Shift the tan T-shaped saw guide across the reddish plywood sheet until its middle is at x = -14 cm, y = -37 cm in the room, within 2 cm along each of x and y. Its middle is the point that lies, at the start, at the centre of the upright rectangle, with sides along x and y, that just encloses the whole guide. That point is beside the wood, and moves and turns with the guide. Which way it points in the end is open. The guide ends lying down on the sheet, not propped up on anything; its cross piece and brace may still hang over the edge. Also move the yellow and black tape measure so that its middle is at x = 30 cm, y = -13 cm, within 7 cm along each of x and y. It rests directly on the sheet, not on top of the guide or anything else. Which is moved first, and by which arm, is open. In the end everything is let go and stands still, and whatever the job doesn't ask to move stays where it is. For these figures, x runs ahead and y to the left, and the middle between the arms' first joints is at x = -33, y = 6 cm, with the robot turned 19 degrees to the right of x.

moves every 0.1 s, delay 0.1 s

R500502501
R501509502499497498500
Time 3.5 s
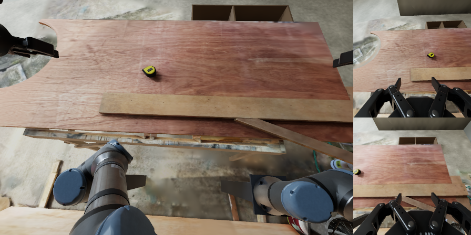C568 R621590326503589546600499495087 L398588338503588548600500494088

R501520505497494496500
R503533507495489494500
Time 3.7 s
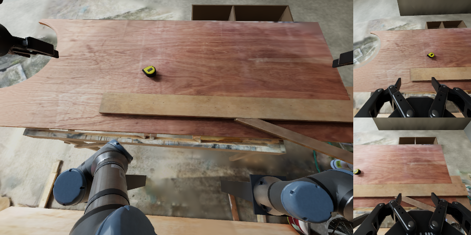C568 R621591326503589546600499496087 L398588338503588548600500494088

R504548509493485492500
R505561509490481490500
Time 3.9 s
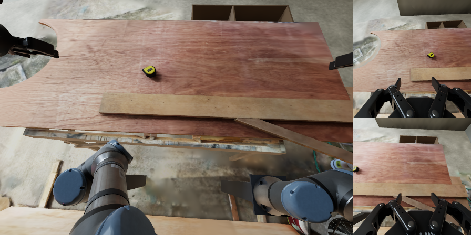C568 R621594327504589545600496500087 L398588338503588548600500494088

R507574508489477489500
R509585505487473488500
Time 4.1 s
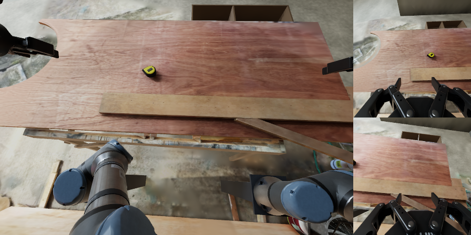C568 R622601328504591542599492507087 L398588338503588548600500494088

R511594500486470488500
R513601494484467488500
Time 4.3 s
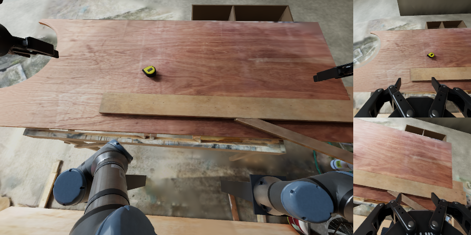C568 R623611329505593537598488518087 L398588338503588548600500494088

R515605487483465489500
R516608480483464491500
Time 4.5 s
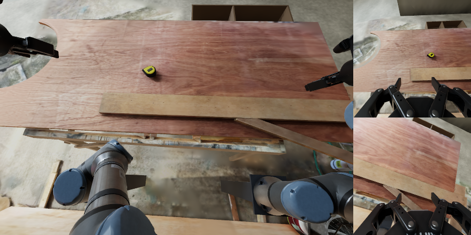C568 R625623328505595532593484532087 L398588338503588548600500494088

R517607472483463492500
R516605465483463494500
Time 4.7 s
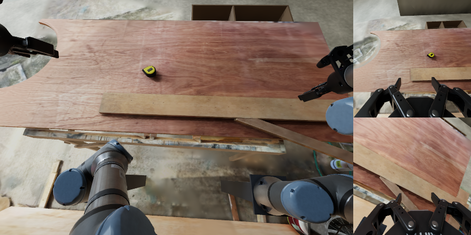C568 R627636327505597526587483547087 L398588338503588548600500494088

R516600459484463496500
R514594455485465497500
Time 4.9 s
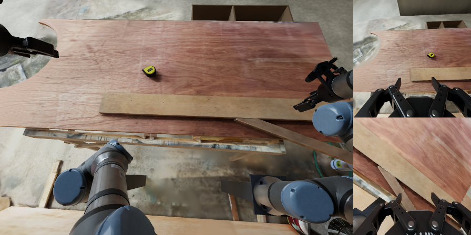C568 R629649323504598519578485561087 L398588338503588548600500494088

R513586452486467499500
R511577451487469500500
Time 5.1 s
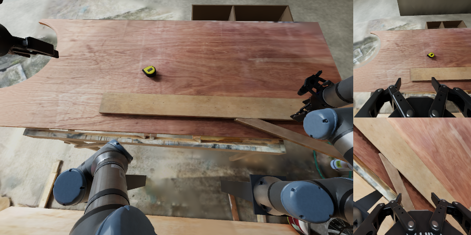C568 R631660318503599513568488573087 L398588338503588548600500494088

R509567453488473501500
R507555458490476501500
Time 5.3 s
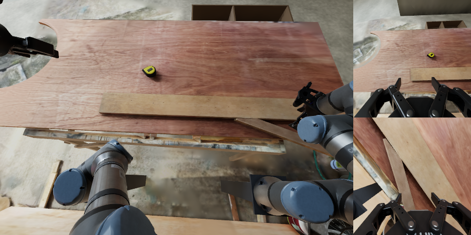C568 R632670312502600508557492582087 L398588338503588548600500494088

R505543464492481502500
R503531473495486502500
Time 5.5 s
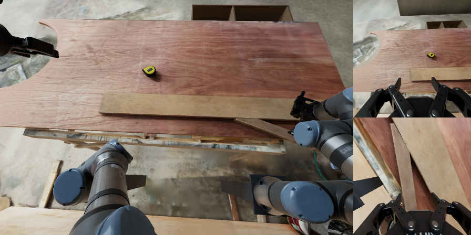C568 R633677306501600504548496587087 L398588338503588548600500494088

R501519483497491501500
R500511490498495501500
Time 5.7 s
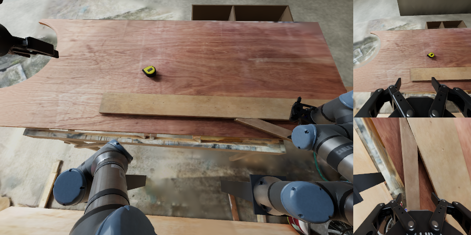C568 R634681303501600501543499590087 L398588338503588548600500494088

R500506495
R499503498
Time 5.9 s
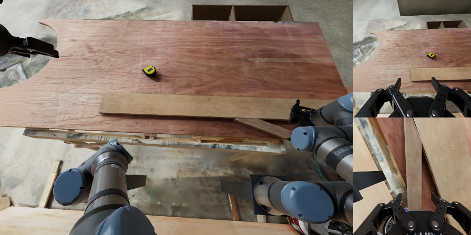C568 R634683301500600500540500592087 L398588338503588548600500494088

hold
hold
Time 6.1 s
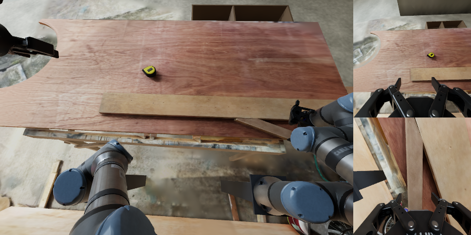C568 R634683301500600500540500592087 L398588338503588548600500494088

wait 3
L500501501
L499503506499499498500
L499506513497497496500
L498511522495495494500
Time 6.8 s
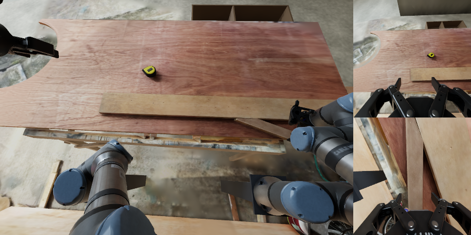C568 R633683301500600500540500592087 L398588338503588548600500494088

L499515531493492492500
L501522541491490491500
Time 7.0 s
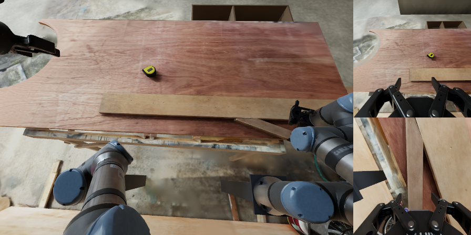C568 R633683301500600500540500592087 L398589340504589546600497496088

L504529550490488490500
L508538559488486489500
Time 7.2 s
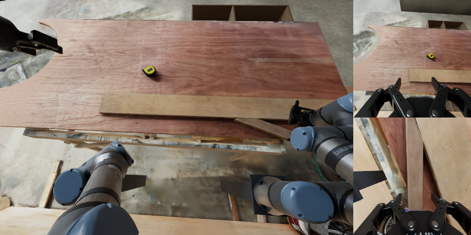C568 R633683301500600500540500592087 L398592345506590543600494500088

L515547567486484489500
L522556573484482489500
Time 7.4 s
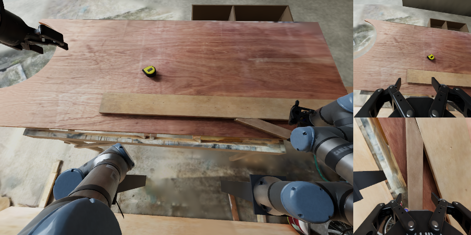C568 R633683301500600500540500592087 L399596351508592539599489506088

L532566578483481490500
L542576580482480492500
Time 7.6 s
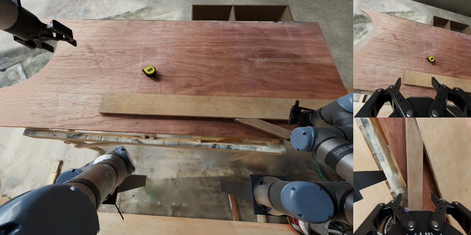C568 R633683301500600500540500592087 L401602360510594534598485514088

L552586579482480494500
L543569560487484496500
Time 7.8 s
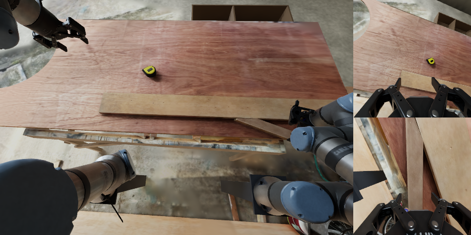C568 R633683301500600500540500592087 L405611370511596528596482523088

L550575556487484498500
L557581553487484499500
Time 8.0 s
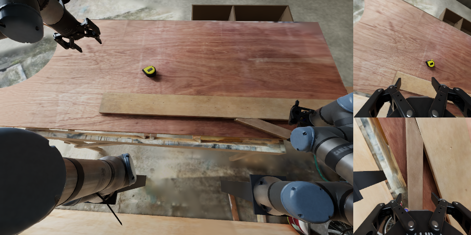C568 R633683301500600500540500592087 L411620378511597522593482531088

L567591552486483501500
L556574540489486501500
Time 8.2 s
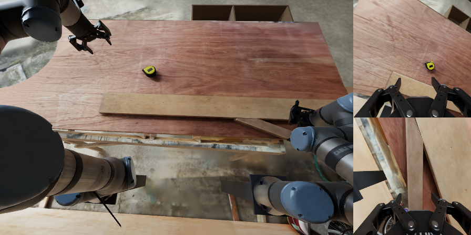C568 R633683301500600500540500592087 L417629384510598517591484538088

L561579535489486502500
L564582530490486503500
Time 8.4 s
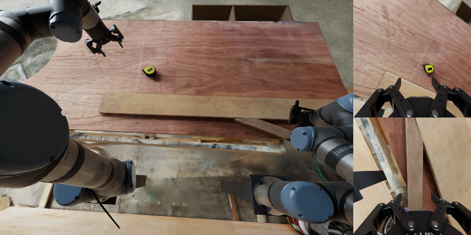C568 R633683301500600500540500592087 L425640390509599513588486545088

L569589526490485504500
L571591522491485505500
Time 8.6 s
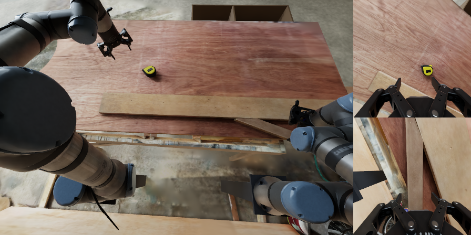C568 R633683301500600500540500592087 L432649394507599509586489551088

L568587516492486505500
L561578510493488505500
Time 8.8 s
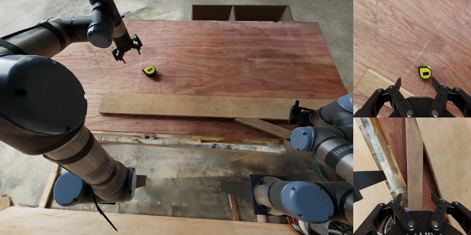C568 R633683301500600500540500592087 L441660396505600505582493556088

L551564506495491504500
L537548503496493504500
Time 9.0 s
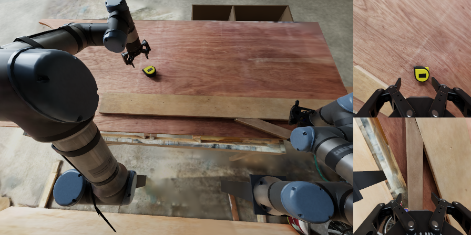C568 R633683301500600500540500592087 L448670398503600502579497561088

L524531502498496502500
L514518501
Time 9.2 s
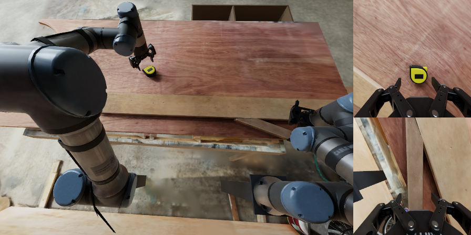C568 R633683301500600500540500592087 L453676398501600500577499563088

L507509501
L504504501
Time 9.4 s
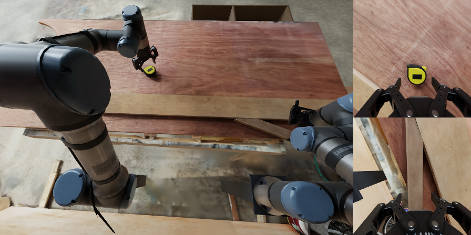C568 R633683301500600500540500592087 L455679398500600500577500564088

L502502501
hold
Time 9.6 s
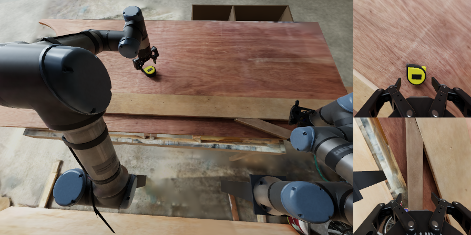C568 R633683301500600500540500592087 L456679398500600500576500564088

hold
hold
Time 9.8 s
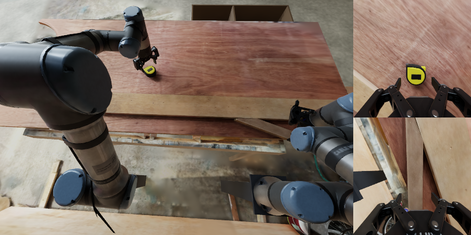C568 R633683301500600500540500592087 L456679399500600500577500564088

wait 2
L499503501500505500500
L500507502500509500500
R500506499500500500484 L500513502500509500500
R500512499500500500484 L500518501500507500500
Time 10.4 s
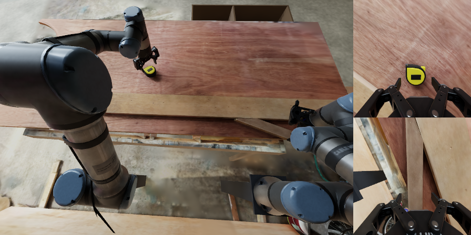C568 R633683301500600500540500592087 L456680399500600500578500562088

R500517499500500500484 L500521500500504500500
R500521498 L499523499
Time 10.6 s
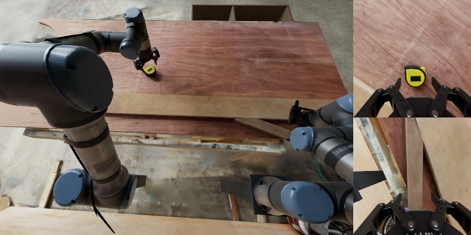C568 R633684301500600500540500592083 L456682399500600500581500559088

R500518498500501500494 L499519499
R500515498 L499515499
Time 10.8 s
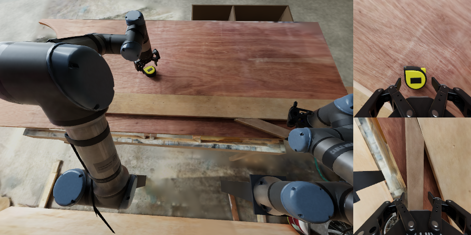C568 R633687301500600500540500592071 L456684399500600500581500558088

R500510499500501500460 L499510499500500500460
R500505499500500500460 L500506499500500500460
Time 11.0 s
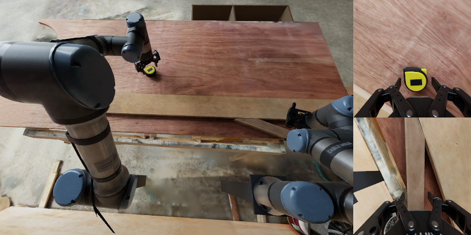C568 R633688301500600500540500592071 L456686399500600500581500558088

R500502499500500500460 L500504499500500500460
R500500499 L500502499
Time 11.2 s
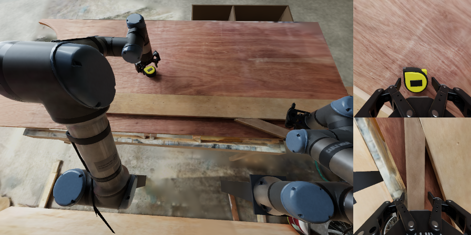C568 R633689301500600500540500592066 L456687399500600500581500558081

R500499499500500500460 L500502499499500500460
R500495498500500500460 L499501499499500500460
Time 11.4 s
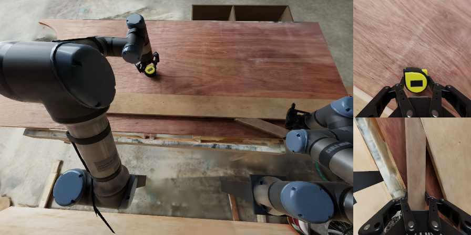C568 R633689301500600500540500592051 L456687399500600500581499558069

R500495499500500500460 L500499499499500500460
R500495499500500500460 L500498499499500500460
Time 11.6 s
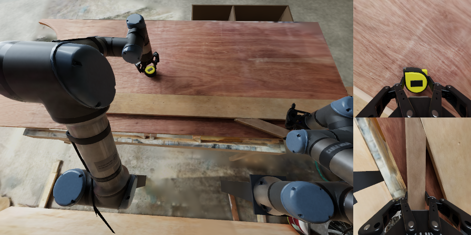C568 R633689300500600499540501592051 L456687399500600500581500558069

R500496501 L500494499
R500497501 L500491499
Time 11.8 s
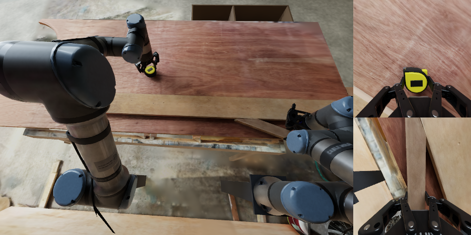C568 R633689300500600499540501592051 L456687399500600500581500558069

R500498502 L500488500
R500498502 L500486501
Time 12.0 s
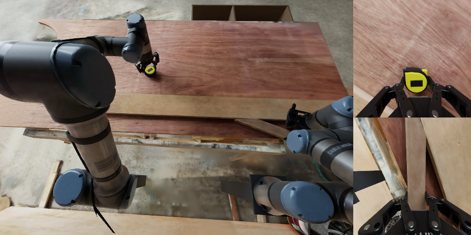C568 R633688300500600499540501592051 L456687399500600499581500558069

R500499502 L500485501
R500499502 L500486501
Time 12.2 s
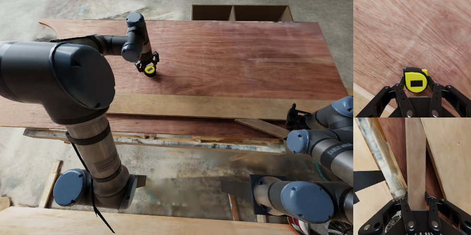C568 R633688300500600499540501592051 L456686399500600499581500558069

R500499502 L500487501
L500488501
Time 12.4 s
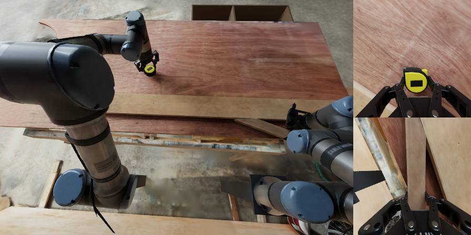C568 R633688300500600499540501592051 L456684399500600499581500558069

L500489501
L500489501
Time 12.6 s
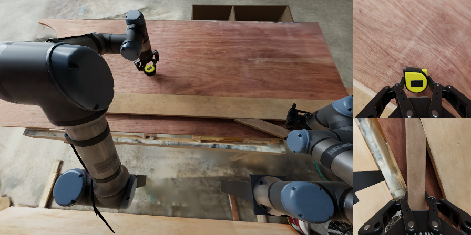C568 R633688300500600499540501592051 L456683399500600499581500558069

L500490501
L500490501
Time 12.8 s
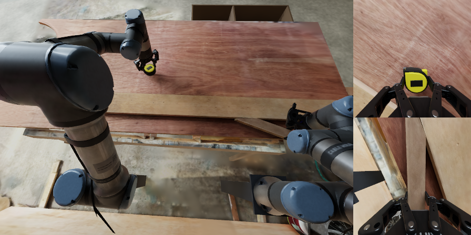C568 R633688300500600500540500592051 L456682399500600499581500558069

L500491501
L500492502
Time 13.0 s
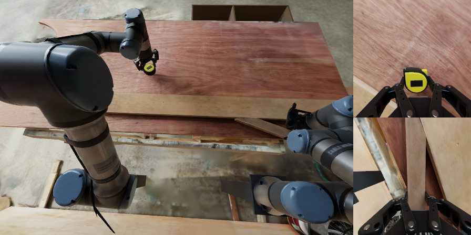C568 R633688300500600500540500592051 L456682399500600499581500558069

L500492502
L500492502
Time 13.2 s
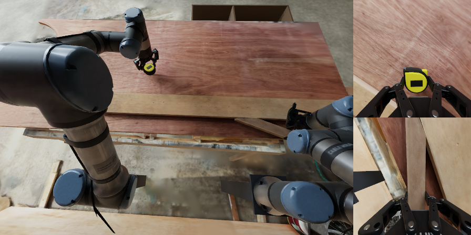C568 R633688300500600500540500592051 L456681399500600499581500558069

L500493501
L500493501
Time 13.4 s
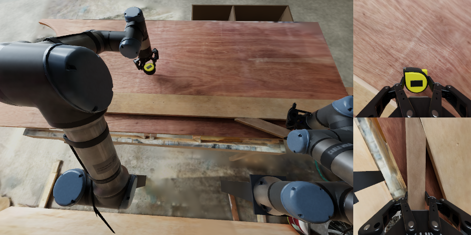C568 R633688300500600500540500592051 L456681399500600499581500558069

L500493501
L500493501
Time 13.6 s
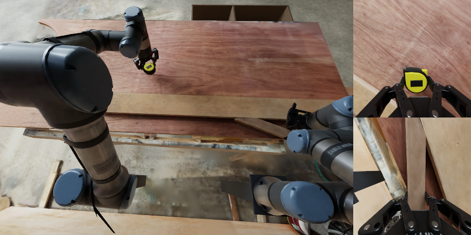C568 R633688300500600500540500592051 L456680399500600499581500558069

L500492501
L500492501
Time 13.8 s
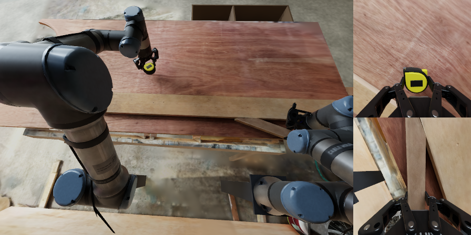C568 R633688300500600500540500592051 L456680399500600499581500558069

L500492501
L500493501
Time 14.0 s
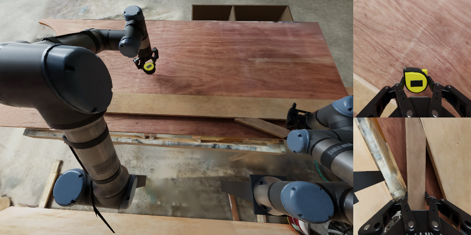C568 R633688300500600500540500592051 L456679399500600499581500558069

L500494501
L500495501
